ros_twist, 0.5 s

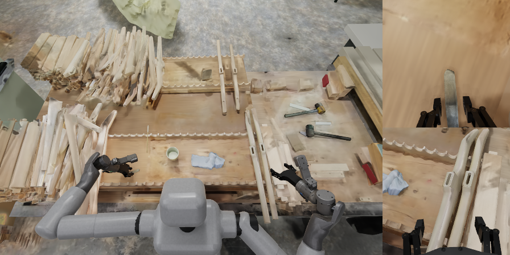R 257 -441 268, 75 29 -60, 35 -94 -1, 72. L 318 367 27, 15 -34 -93, -90 -43 1, 32. Camera -88 -28 1207, 52 2 -85, 1 -100 -2

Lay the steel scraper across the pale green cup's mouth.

right_twist: {linear: {x: 0.000, y: 0.000, z: 0.000}, angular: {x: 0.00, y: 0.00, z: 0.00}}
right_gripper: {position: 0.072}
left_twist: {linear: {x: -0.001, y: -0.001, z: -0.012}, angular: {x: 0.00, y: 0.00, z: 0.00}}
left_gripper: {position: 0.032}
